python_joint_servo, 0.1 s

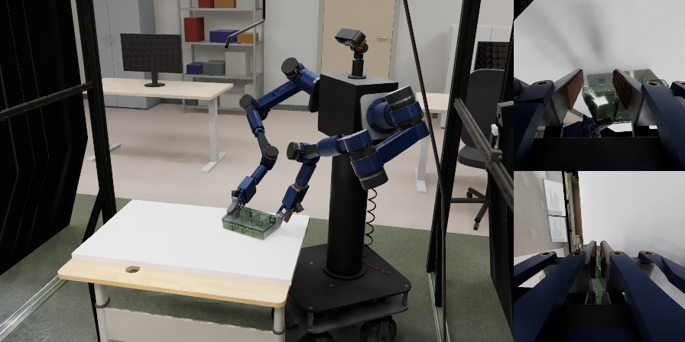R joints 133 -62 96 132 46 -157, 455 -78 39, 72 61 -34, -22 -27 -94, 5. L joints 18 52 -111 122 -48 -38, 301 106 51, 20 -35 -91, 86 51 0, 40. Camera 980 1676 882, -32 -88 -34, -94 34 0
right.servo_j([2.322, -1.091, 1.682, 2.296, 0.797, -2.740])
right.gripper.move(0.005)
left.servo_j([0.309, 0.914, -1.941, 2.129, -0.832, -0.657])
left.gripper.move(0.040)

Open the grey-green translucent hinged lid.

right.servo_j([2.320, -1.090, 1.684, 2.295, 0.792, -2.737])
right.gripper.move(0.000)
left.servo_j([0.307, 0.928, -1.935, 2.132, -0.845, -0.672])
left.gripper.move(0.039)
